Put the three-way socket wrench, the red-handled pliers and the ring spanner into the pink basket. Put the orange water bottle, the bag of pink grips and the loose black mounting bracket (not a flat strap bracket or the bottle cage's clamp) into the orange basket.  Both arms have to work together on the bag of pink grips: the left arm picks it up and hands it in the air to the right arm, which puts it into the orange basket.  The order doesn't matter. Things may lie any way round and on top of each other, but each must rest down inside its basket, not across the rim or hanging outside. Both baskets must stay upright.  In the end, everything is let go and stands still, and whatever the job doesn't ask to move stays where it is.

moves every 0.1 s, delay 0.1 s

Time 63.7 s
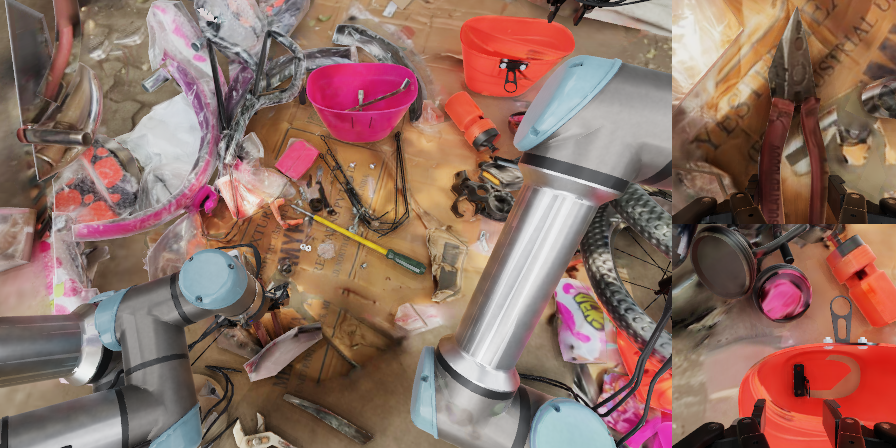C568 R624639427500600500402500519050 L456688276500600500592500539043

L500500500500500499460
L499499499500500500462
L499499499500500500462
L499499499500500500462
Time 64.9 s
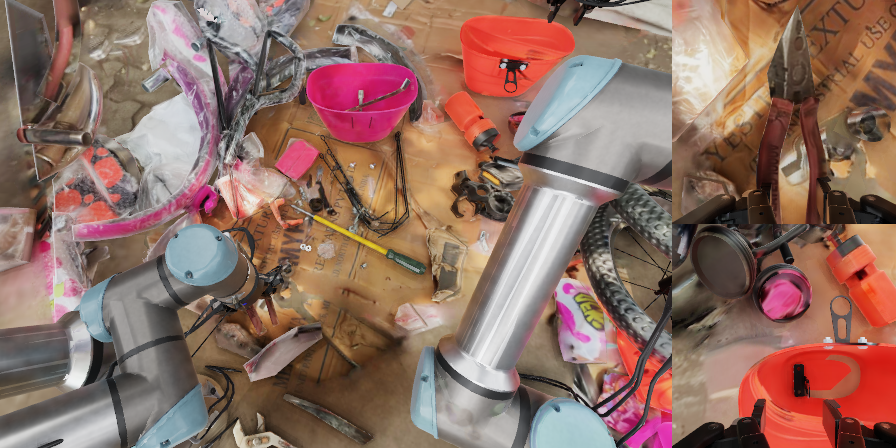C568 R624639427500600500402500519050 L456677284501600499589499545038

L520436539497478496490
L516452530498483497490
L511468520499488498490
L506481511499493499490
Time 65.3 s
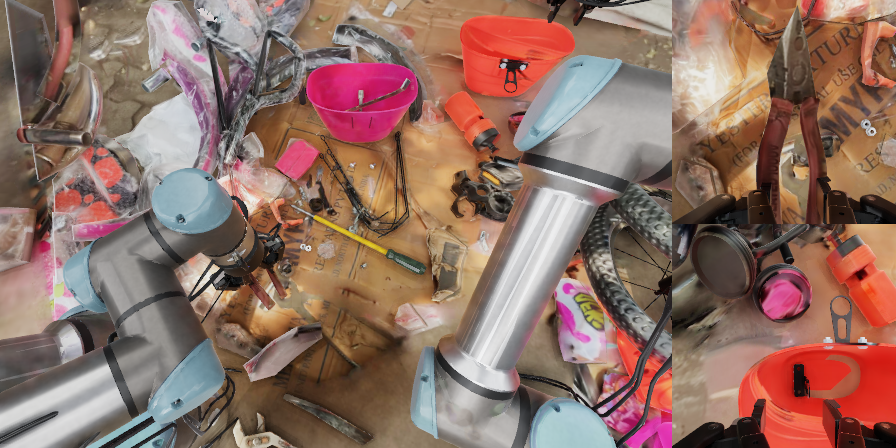C568 R624639427500600500402500519050 L460663293504600498580498560038

L503490506500497499490
L502494503
L501496501
L501497501
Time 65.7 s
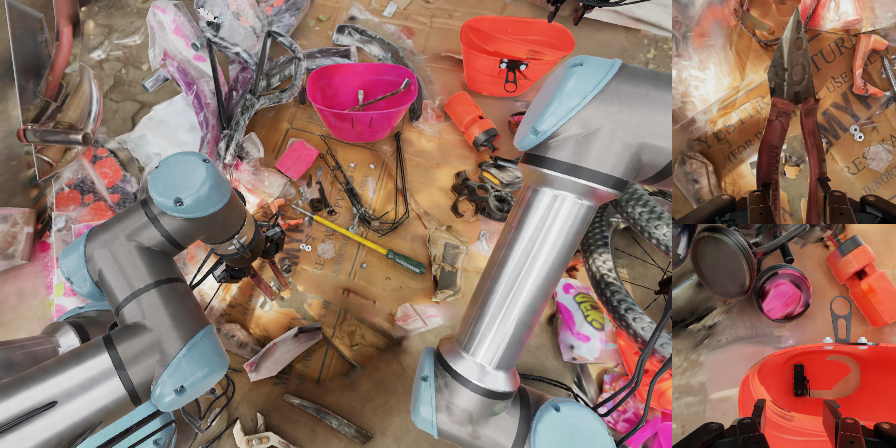C568 R624639427500600500402500519050 L461661294505600497579498561038

L501497500
L501497500
L501497500
L501497500
L501498500
L501498500
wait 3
L503497502500499500490
L508492508500497500490
L517484516499495499490
